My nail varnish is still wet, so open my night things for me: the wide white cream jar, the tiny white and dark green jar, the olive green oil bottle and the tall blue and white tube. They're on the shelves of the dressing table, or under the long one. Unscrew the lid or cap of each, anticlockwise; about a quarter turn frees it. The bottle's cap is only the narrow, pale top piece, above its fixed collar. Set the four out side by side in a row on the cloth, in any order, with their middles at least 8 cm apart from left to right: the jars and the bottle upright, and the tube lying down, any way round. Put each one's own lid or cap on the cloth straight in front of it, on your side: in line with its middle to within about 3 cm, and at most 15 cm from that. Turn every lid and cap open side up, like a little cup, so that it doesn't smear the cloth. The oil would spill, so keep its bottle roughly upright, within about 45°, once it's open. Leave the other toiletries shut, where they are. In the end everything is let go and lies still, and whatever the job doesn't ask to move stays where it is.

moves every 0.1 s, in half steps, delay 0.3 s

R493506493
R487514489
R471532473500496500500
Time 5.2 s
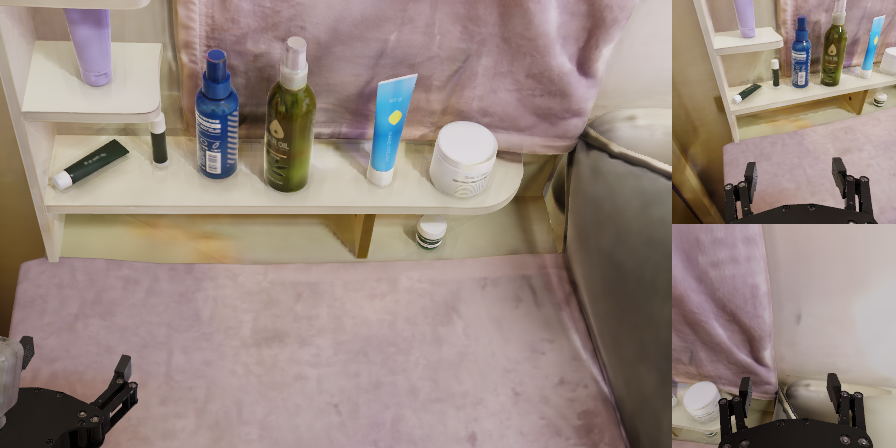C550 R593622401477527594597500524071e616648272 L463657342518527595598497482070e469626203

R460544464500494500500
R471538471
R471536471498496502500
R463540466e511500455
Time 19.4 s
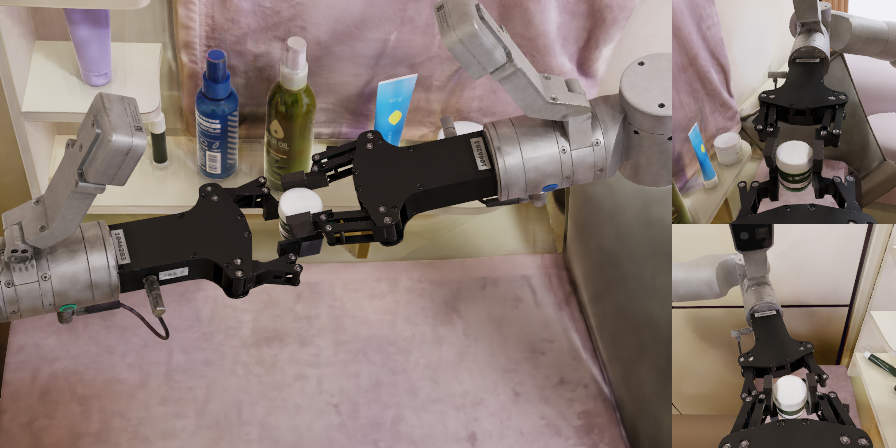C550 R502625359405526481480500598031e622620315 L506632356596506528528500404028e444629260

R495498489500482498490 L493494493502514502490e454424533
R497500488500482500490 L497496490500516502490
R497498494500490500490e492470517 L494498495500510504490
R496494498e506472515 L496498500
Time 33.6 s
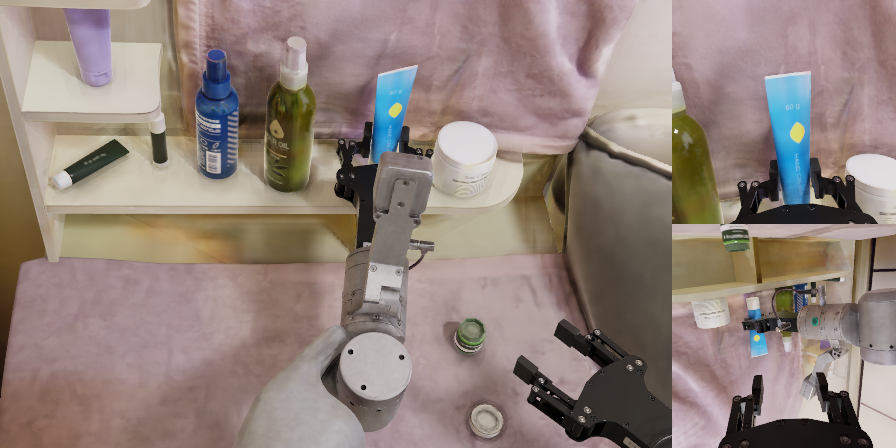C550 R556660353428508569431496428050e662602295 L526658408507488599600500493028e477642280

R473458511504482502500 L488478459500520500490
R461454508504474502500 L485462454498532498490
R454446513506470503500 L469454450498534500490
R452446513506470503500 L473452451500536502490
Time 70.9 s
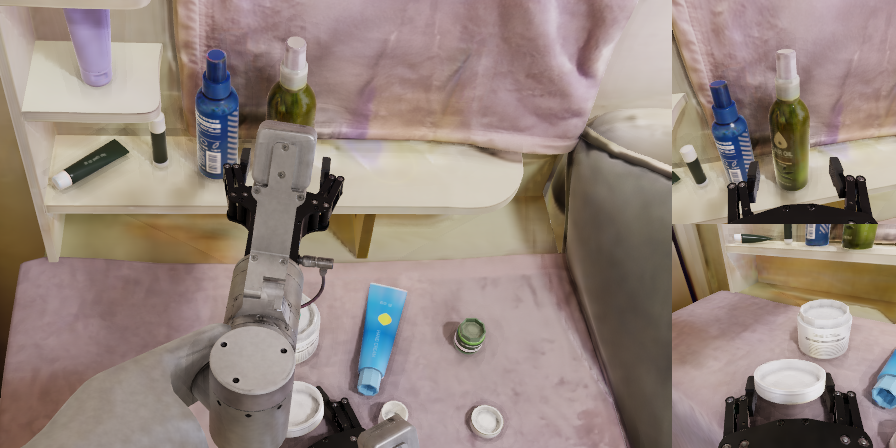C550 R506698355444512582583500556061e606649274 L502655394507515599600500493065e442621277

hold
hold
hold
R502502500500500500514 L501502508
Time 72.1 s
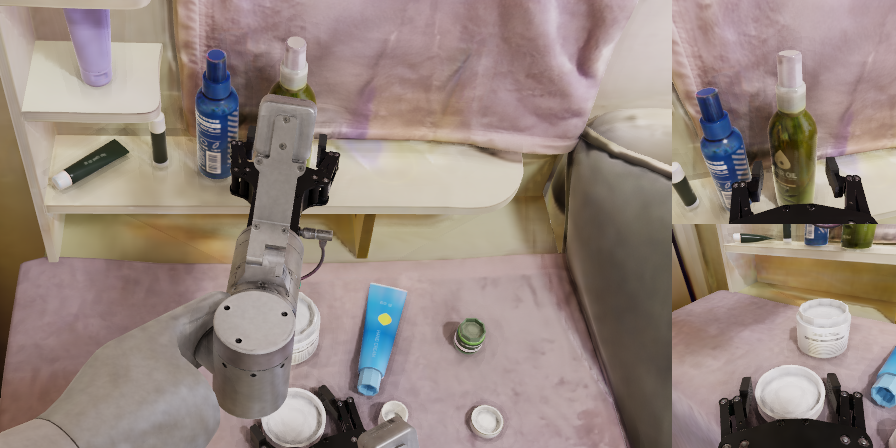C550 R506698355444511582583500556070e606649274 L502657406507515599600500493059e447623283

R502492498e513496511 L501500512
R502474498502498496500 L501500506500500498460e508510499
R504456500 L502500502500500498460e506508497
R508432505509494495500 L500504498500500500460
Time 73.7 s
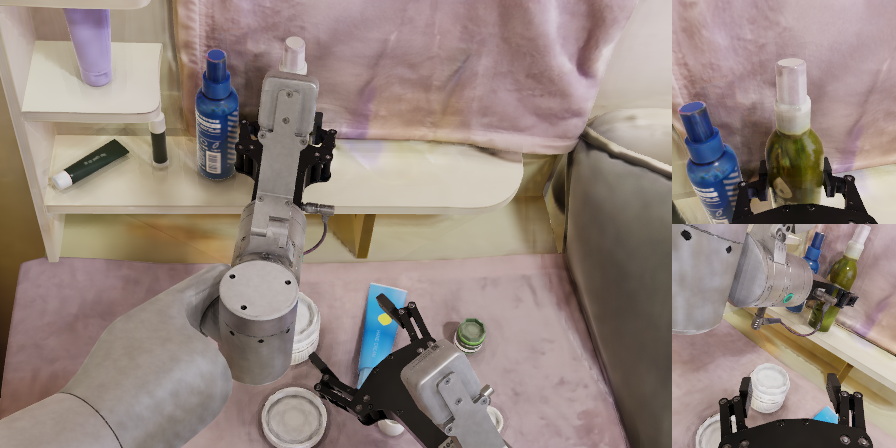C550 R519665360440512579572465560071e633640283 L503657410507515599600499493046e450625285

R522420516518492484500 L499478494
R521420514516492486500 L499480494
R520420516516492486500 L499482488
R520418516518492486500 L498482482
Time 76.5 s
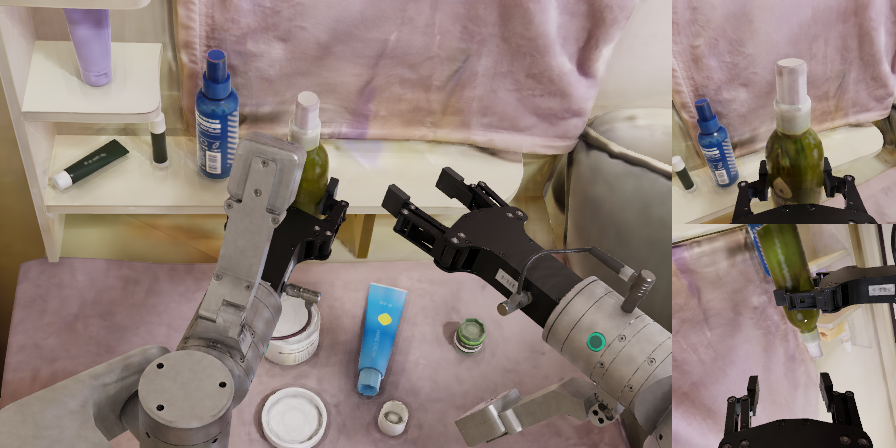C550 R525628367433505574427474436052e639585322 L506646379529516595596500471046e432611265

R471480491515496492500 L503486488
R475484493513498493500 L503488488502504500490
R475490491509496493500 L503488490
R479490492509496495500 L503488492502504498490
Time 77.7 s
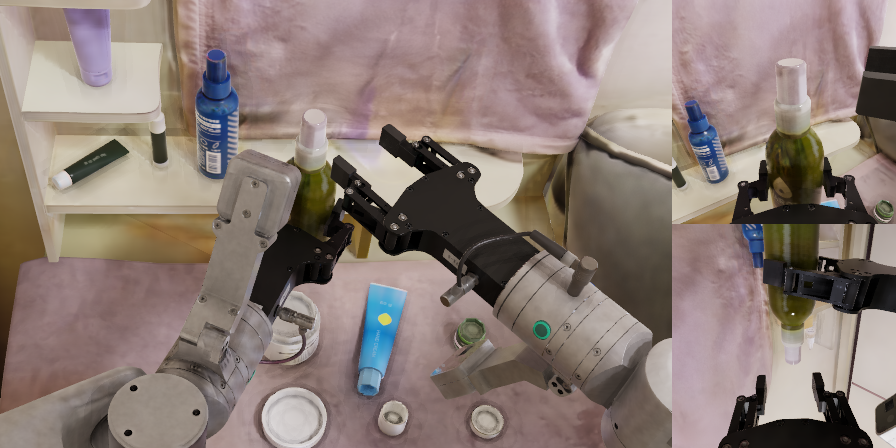C550 R514620365430498571429499430044e630581327 L507644373535516592594500465046e429607261

R496496496 L502492500
R496496496 L502492500
R496496496 L502492500
R498496496 L502494500
R498498496 L500496502
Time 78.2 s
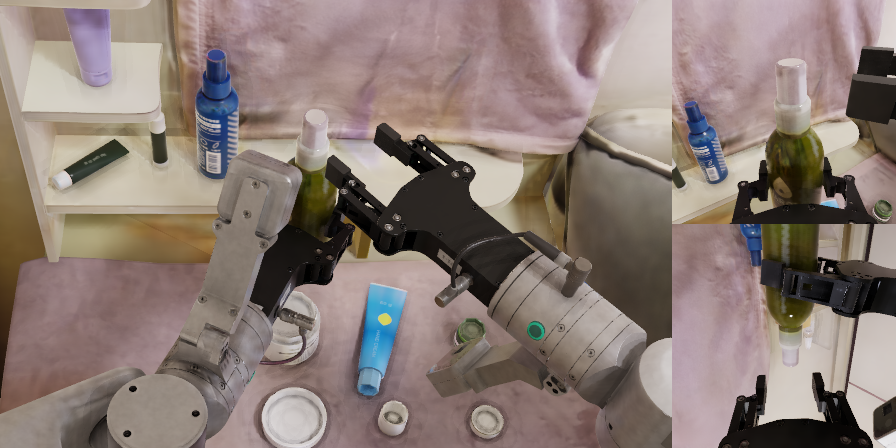C550 R513620365430497571429500430044e629581327 L507643373535515592593500464046e428606261

hold
hold
hold
R493502505
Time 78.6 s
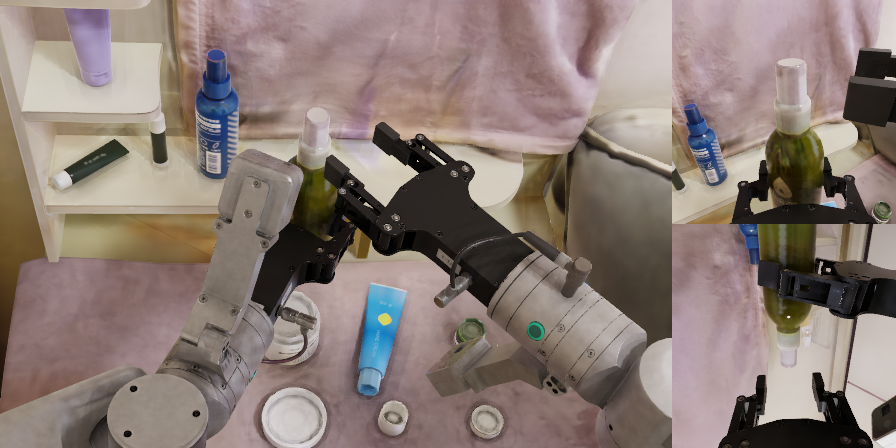C550 R513619365430497571429500430044e628581327 L507643373535515592593500464046e428606261

R487504513
R475506526
R464508532
R467506531
R473504525
R484502516
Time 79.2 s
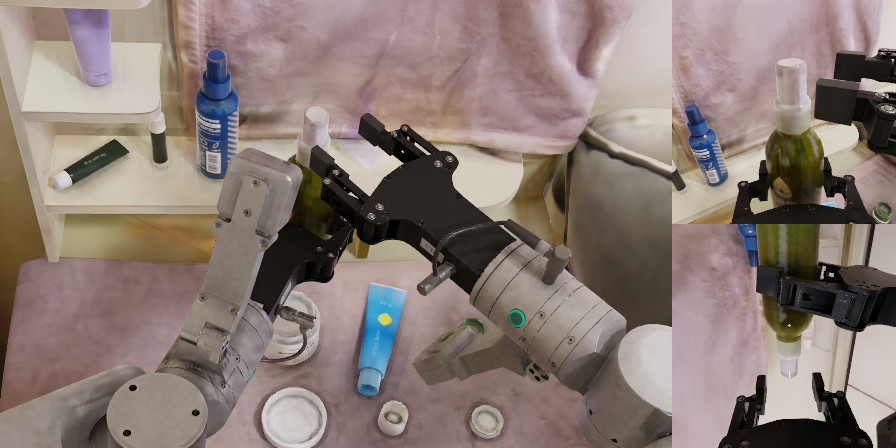C550 R508620369430497571429501430044e625581328 L507642373535515592593500464046e428606261

R489502509
R496504504498500500460
R498504502498500500460
R500502502498500500470
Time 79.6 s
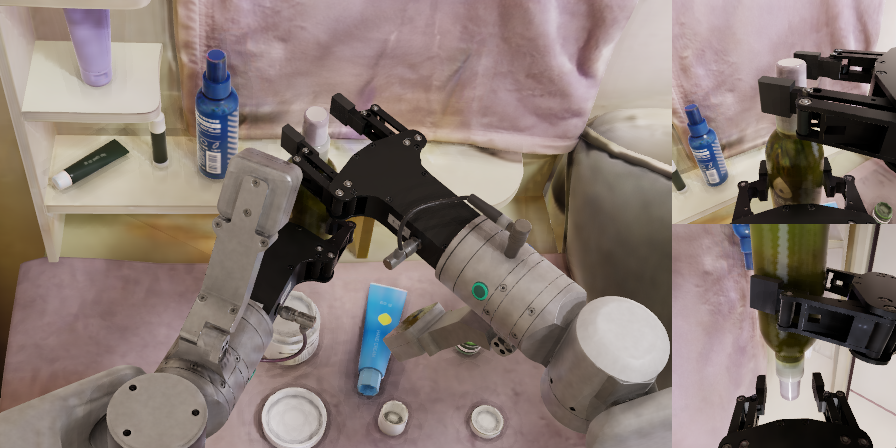C550 R505620373430497571429501430044e622582329 L507642373535515592593500464046e428606261

R500502502498500500483
R500502500500500500483
R500500500500500500483
hold
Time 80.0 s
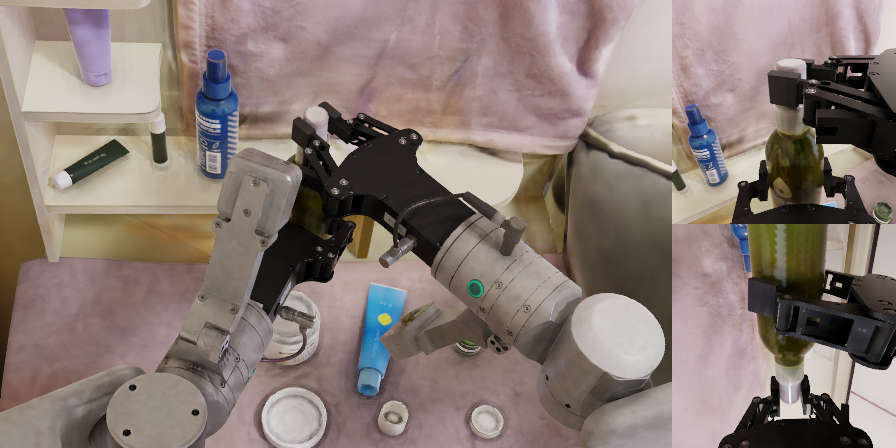C550 R504620373430498571429500430018e622582329 L507643373535515592593500464046e428606261

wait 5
R500500496500492500490 L501500494500508500490
R499500492500486500490 L501498490500514500490
R498496484500474500490 L500494484500524500490
R496494477500464500490 L500492478500532500490
R498490478502460500490 L501490476502536500490
R498490478502460500490 L499490476502536500490
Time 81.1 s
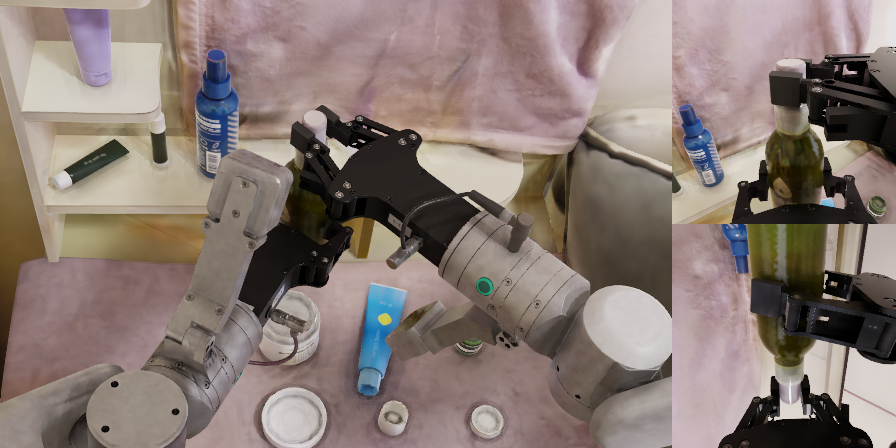C550 R504620371422498563437499422018e625581328 L507643371544515588589499455047e427603260

R498492478502462500490 L499492476502536500490
R498492480502462500490 L498492478502534500490
R498492480500462500490 L498492478500534500490
R496490479500462500490 L496490479500534498490
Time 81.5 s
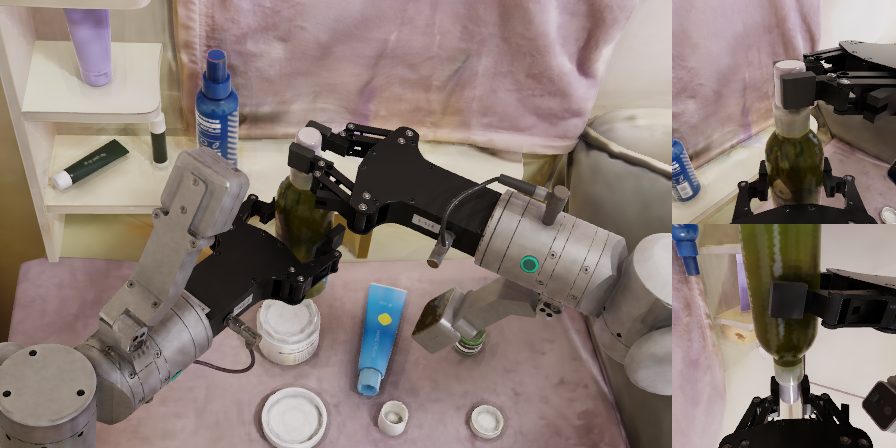C550 R503619365407498537463499407018e631579326 L507642365566515573574499433047e425597258

R496490479502462500490 L496490479502534498490
R496492479502462500490e487516505 L494492481502532500490
R496496479500462500490e479522508 L494492481500532500490
R494496479500464502490 L494492483500532498490
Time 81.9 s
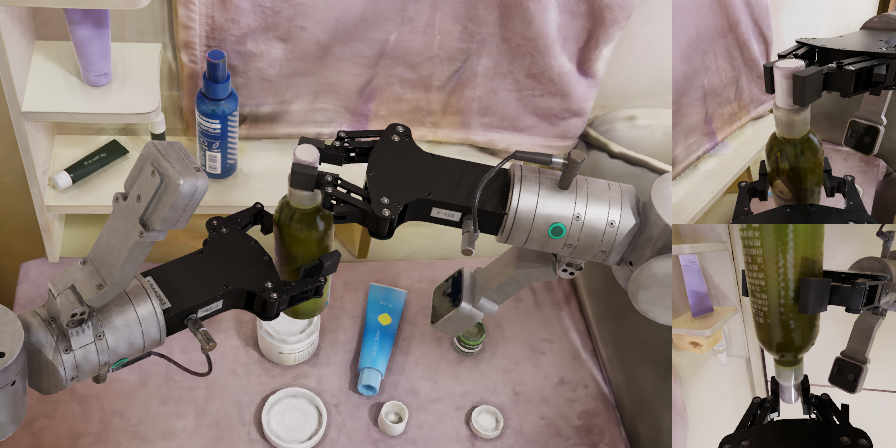C550 R503618359400498508492499400018e632579326 L507641359583515553554499416047e425597259

R494498479500464500490 L494492485500532498490e513528526
R494500481500466500490 L493492487500528500490
R495502487502478500490 L494494495500516498490
R495504489500484500490 L494496497500512498490
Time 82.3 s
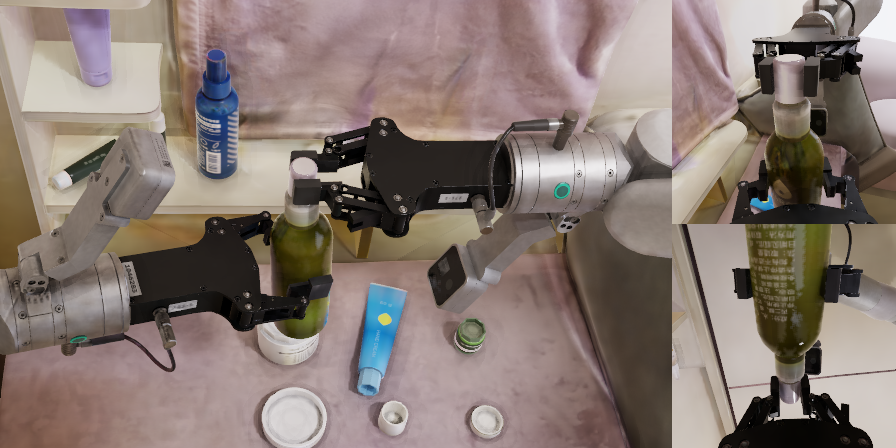C550 R503616355401497484516499401018e628582327 L507640354593515533534499406046e426599263

R497502488500482498490 L496494496500514498490
R497498494500490498490 L496494502502506500490
R496496498 L497496506
R498492496 L498498504
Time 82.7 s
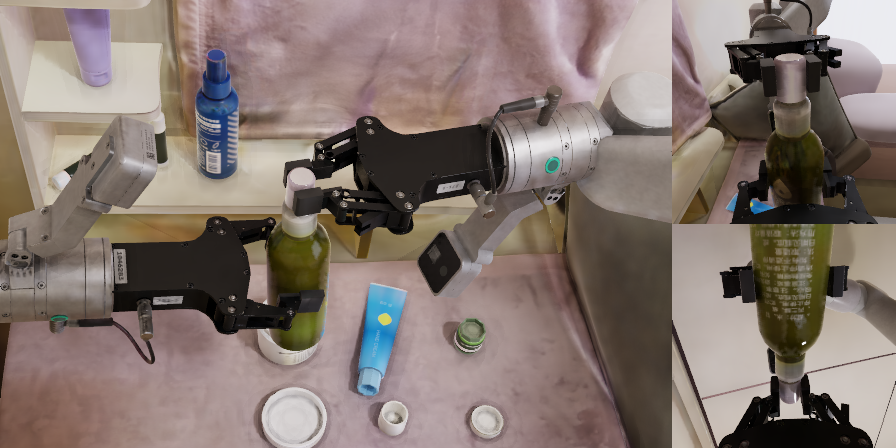C550 R502616352406497466534499406018e622584329 L506639351597515517517499402047e428603267

R498488496 L498498504
R498490496 L498498504
R498494496 L498498504
R498498496
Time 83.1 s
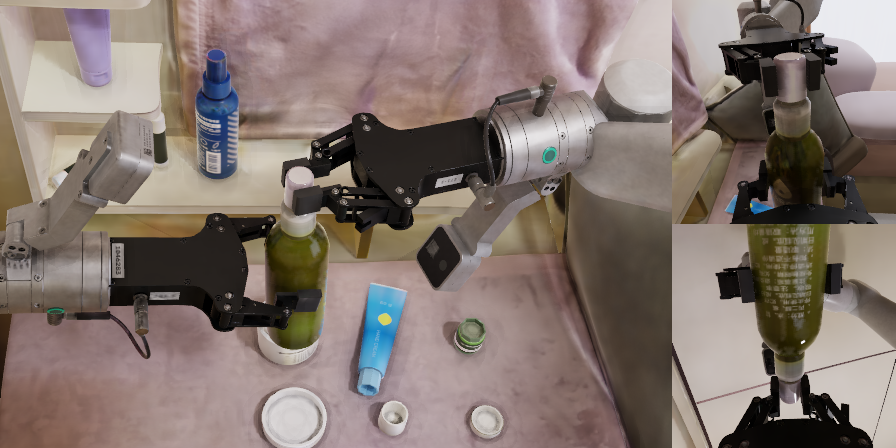C550 R502615352406498465535499406018e621584329 L506639351597515517517500401047e428603268

R498498496
R498498496
R498498496
R498500496
R498500496
R498500496
R498498496 L500502500
R498496496 L500504500
R498488496 L500510500
R498484496 L500518500
R502482496498502500490 L498526502498496500490
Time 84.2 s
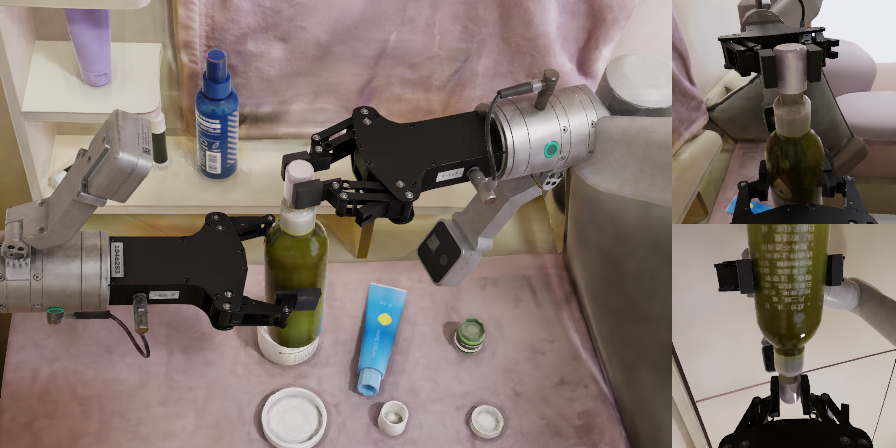C550 R502614352406498465535499406018e621583329 L506639351597515517517500402047e428603268

R508484499496504500490 L496528502498494500490
R519488512492516495490 L494530499498488500490
R526492517489524493490 L490534501498478500490
R537496516485528492490 L484538500498472500490
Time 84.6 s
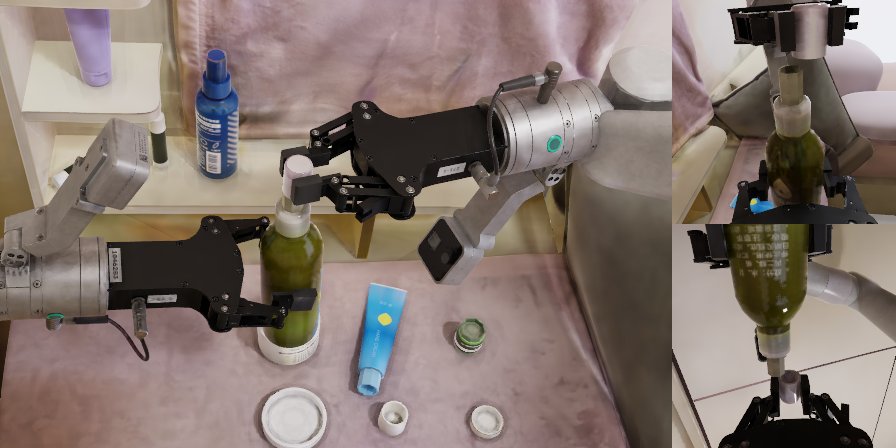C550 R502610351406497465535497406018e624580328 L505642353597514521521500402046e428604267

R540500520483532492490 L482538500498468500490
R542500519483534490490 L480538500498468500490
R544500519483534490490 L482538500498468502490
R544498517483532492490 L484538500498468502490
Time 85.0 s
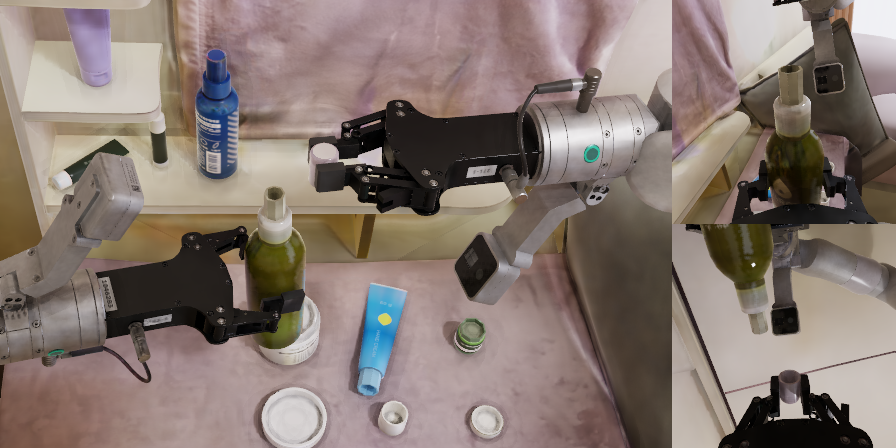C550 R507610353402500481518487403018e633577325 L502647356591514539539500408046e427603263

R542500517481532492490 L484536498498468500490
R537504516481530494490 L484538500498468500490
R533506514480530496490 L484538502498468500490
R525514509476526501490 L483534506500468500490
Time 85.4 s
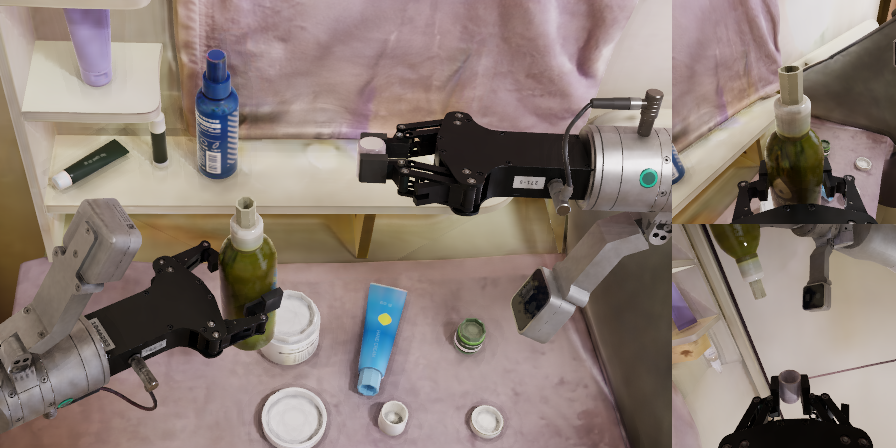C550 R515611356400506507491471405018e646573318 L495654360575514564565500424046e426601257

R518520504473522507490 L483534510500468498490
R512530505471522511490 L480532516498468498490
R508532501470520515490e509544495 L478532522498468500490
R506534501470518515490e507546495 L477532524500468500490
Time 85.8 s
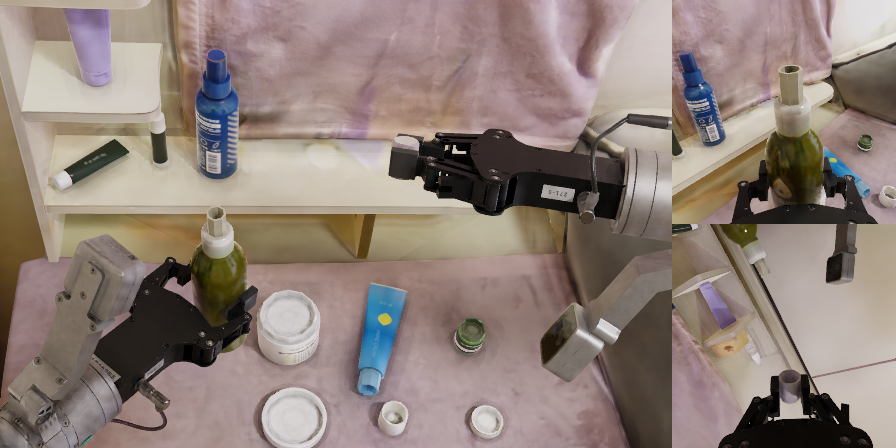C550 R519612357403508522476458412018e651573314 L490660364558514580581501442046e426602255

R508538501468520515490 L477532526500468498490
R506536501468520515490 L482534522500472498490
R504536498468520513490 L486534521500476500490e526548501
R504536498468520513490 L495540512500486500490e526546499
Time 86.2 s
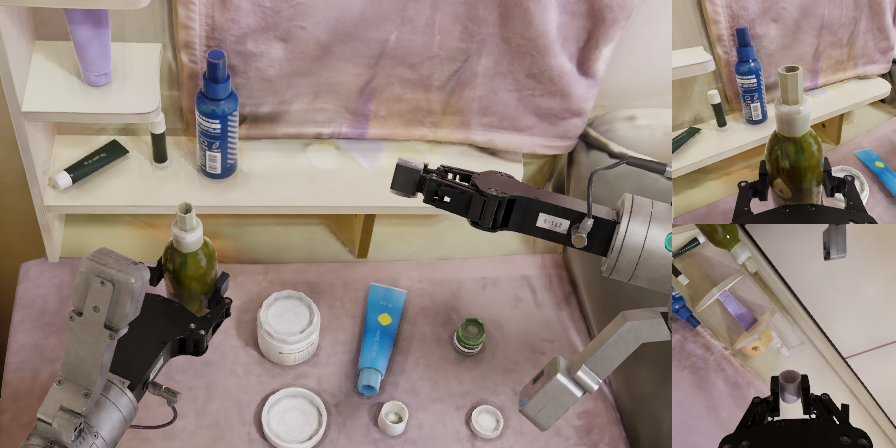C550 R521617358406504534471438427018e653580313 L482667370535515593594500465046e429608255

R504536496468518515490 L499544506500492498490
R504536496468518515490 L502540500
R504536496468518515490 L508534497
R502536496468518515490 L511526495
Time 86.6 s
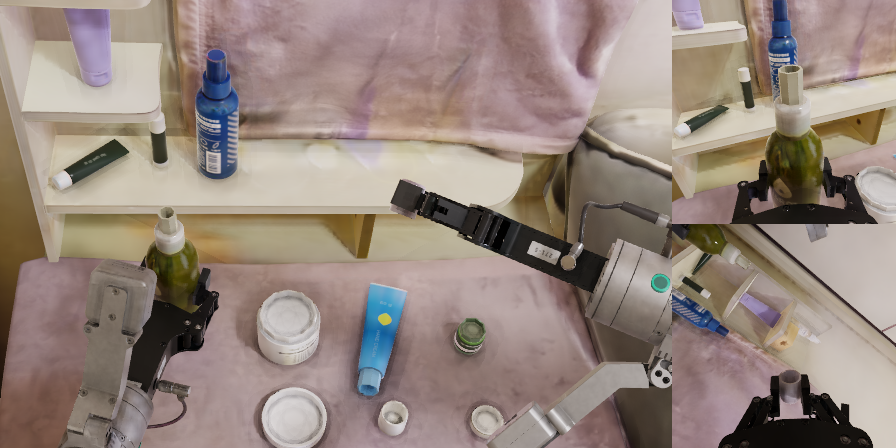C550 R522623358412503548469419450018e652588312 L478676375518515597598500482046e434617256

R502536496468518513490 L513522493
R501536494470518515490 L511512495
R502536496470518515490 L511510493
R495540493468514517490 L511504495
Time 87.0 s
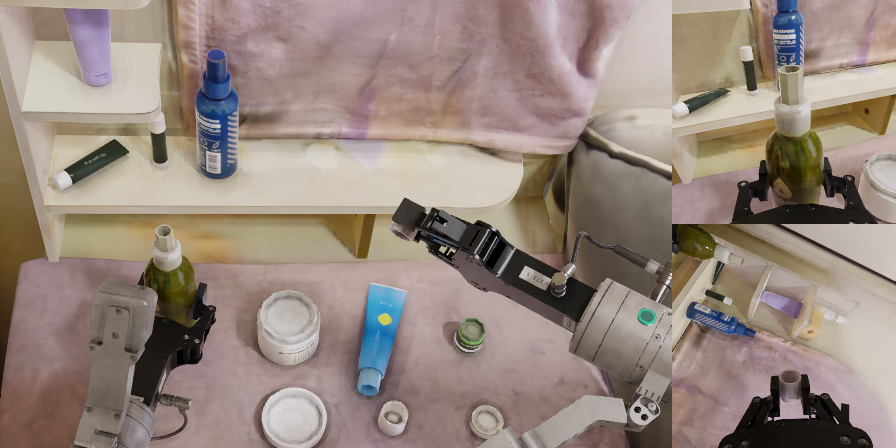C550 R523629358419506558474407473018e651595312 L477681375517515597598499483046e436621257

R489538493470512519490 L511504495
R483542494470510521490 L511504493500504500525
R477546493469508523490 L511504493500504500525
R475548493471506523490 L511504495500504500522
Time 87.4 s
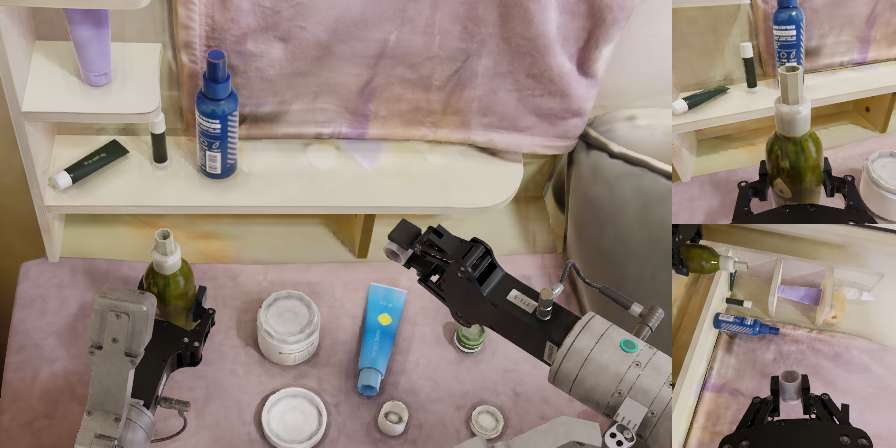C550 R522634357424509564483402493018e648603311 L477681375517514597598499483046e437622257

R473550491471506525490 L509504495500502500506
R473550493469506525490e475564471 L504502496
R473550491469506525490 L502502498
R475550491469506525490 L502500496
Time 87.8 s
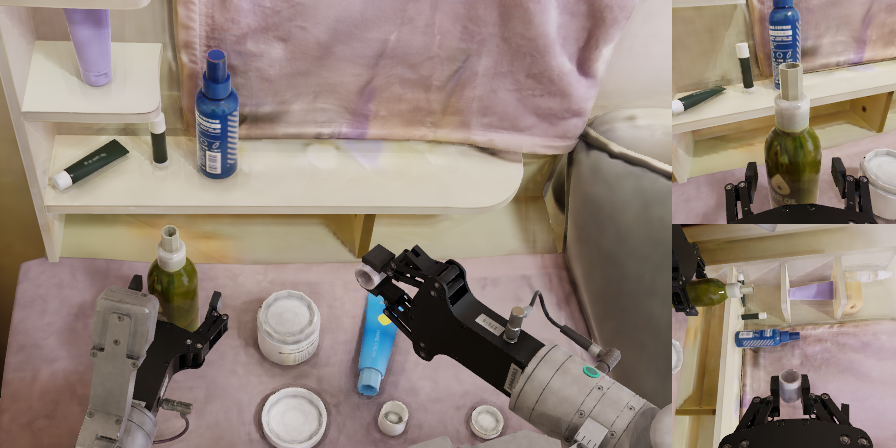C550 R517641356426509566500401514018e644613308 L478681375519514597598499481070e437622257

R473550491471504523490 L501500492
R473548493471506523490 L498498484
R473548493469506525490 L494498477
R473548491469506525490 L493498471
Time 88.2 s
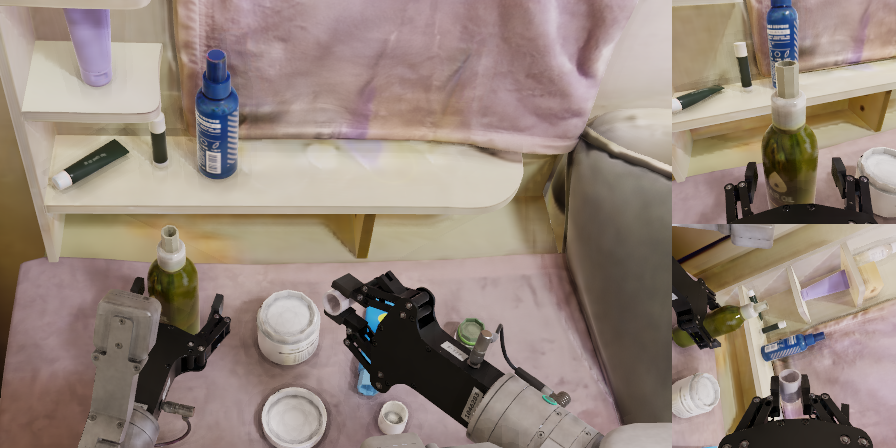C550 R511650355426509567521409536018e638625302 L479682374519514597598499481070e437622257

R473550493471506523490 L491498467
R473548491471506523490 L492498465
R473548491471506525490 L492498465
R473548491471506525490 L488492464
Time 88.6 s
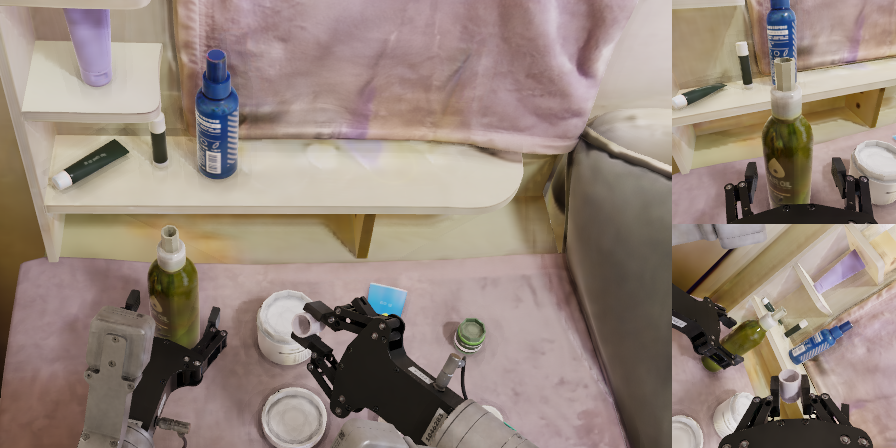C550 R505658354427509568539424552018e631633297 L478681369519514597598499481070e435619254

R473550493471506523490 L482486464498502502500
R471548493471504523490 L476478465
R469550493469504525490 L470472465e476454475
R460556496469506523490 L466468464498502500500
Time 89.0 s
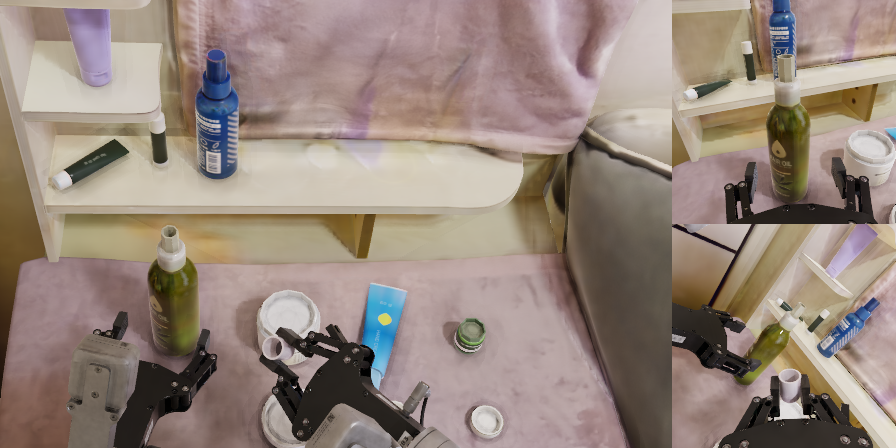C550 R500666352428509568553444564018e624639291 L475679362519514597598499480070e432614251

R454562497470506521490 L464466464
R448562496472504519490 L465466468498502502500
R448562498472504517490 L471468471
R460546500481502512490 L478476480
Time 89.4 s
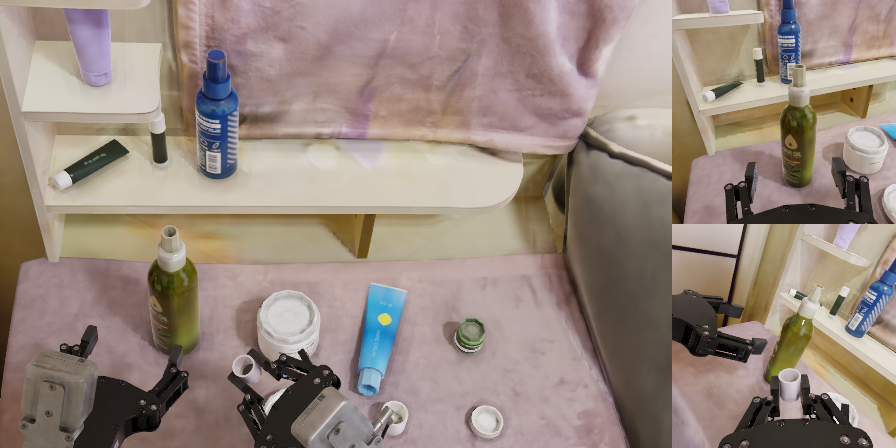C550 R493676352428510569564469571018e614644287 L469673354521515597598499479070e427605247

R462546500483502512490 L476476475500502502500
R462554502479504512490 L473472471
R470542499483502508490 L476482477
R480534498491502505490 L482484478498502500500
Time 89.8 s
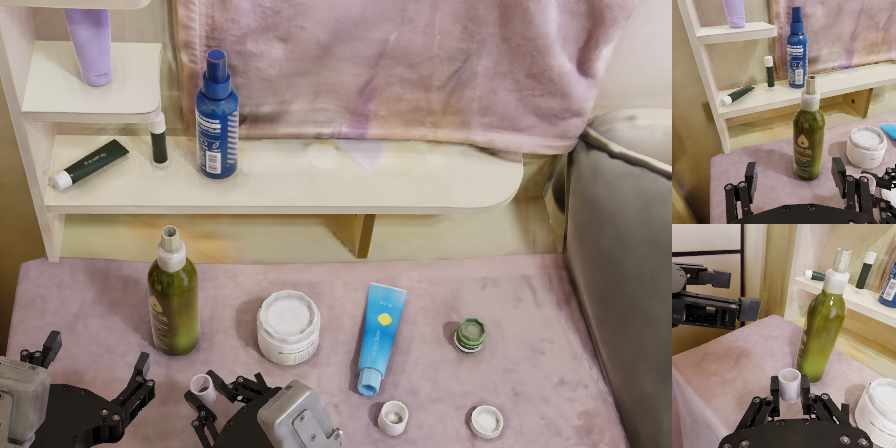C550 R484685353429513569568488573018e602646284 L464667349522516596598499478070e424595246

R488538499494502503490 L480480478
R488536497492500503490 L478480478498502502500
R494522497 L487488487
R498516498 L489490489
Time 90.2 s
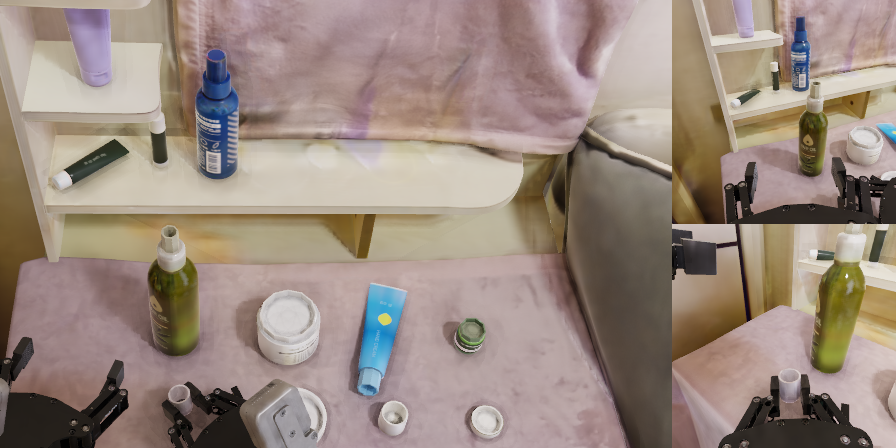C550 R479693353429514569569497572018e593645283 L460663344523516596597499477070e423587245

R500516498 L489490489
R500518498 L489492489
R500516498 L491492491
R500514498 L491492491498502500500
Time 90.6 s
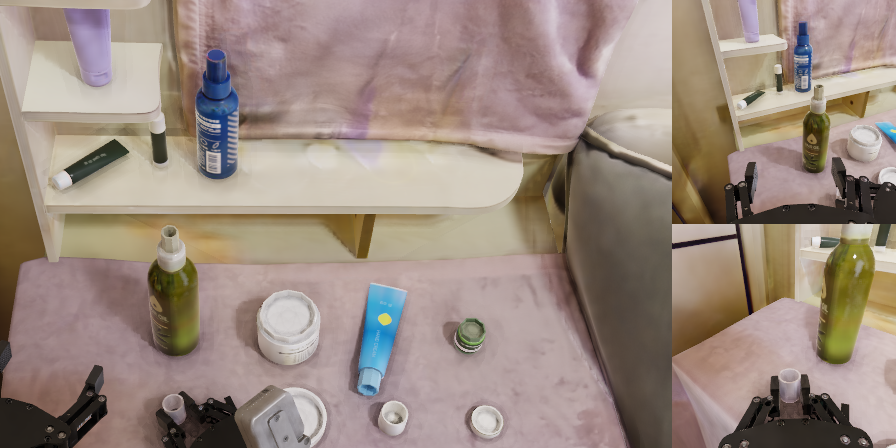C550 R478695353429515569569500572018e590645282 L457661342523517596597500476070e422582245

R500510498e497496512 L495494493
R502510500e499496512 L495494493
R502508502 L493492493
R504510502 L492496495
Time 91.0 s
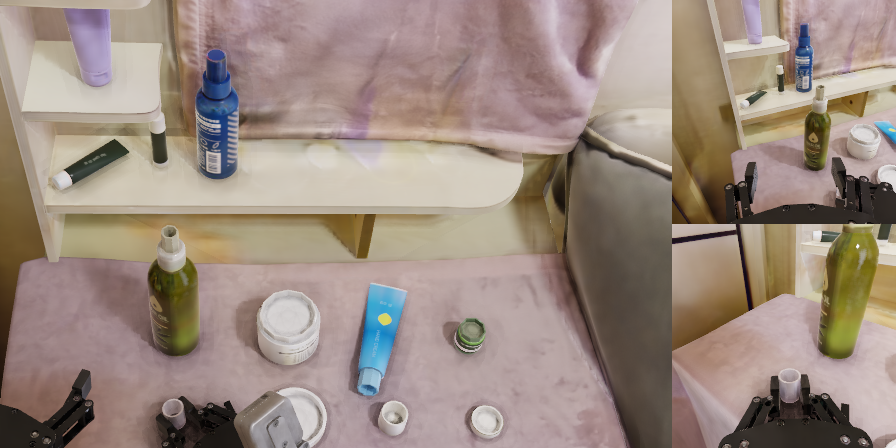C550 R478698353429516569570501572018e588645282 L456659340524518595597499476070e422578246

R500506498 L496498498
R500504498
R500504498
R500504500
